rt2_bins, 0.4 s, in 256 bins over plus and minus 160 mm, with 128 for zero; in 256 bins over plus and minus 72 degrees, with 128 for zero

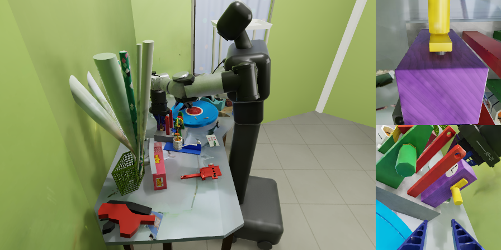R 389 -123 129, 35 91 -23, 70 -9 71, 29. L 449 41 113, -2 0 -100, -100 0 2, 15. Camera 58 1124 886, 17 -81 -57, -98 -20 0

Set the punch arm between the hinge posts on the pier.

0 128 128 128 128 128 128 181 128 128 152 128 128 128 218
